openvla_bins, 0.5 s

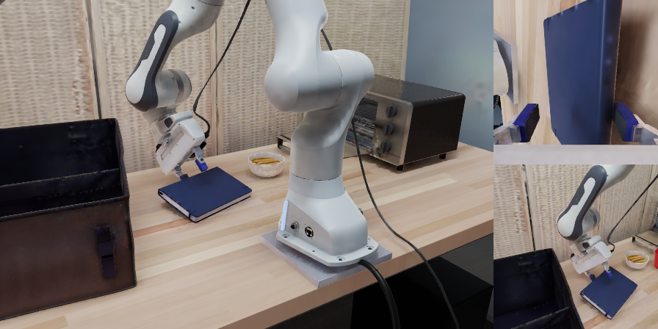R -140 27 1267, 51 84 -19, -52 48 70, 80. Camera 549, 0 -93 -36

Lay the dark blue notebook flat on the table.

125 137 134 128 128 128 255
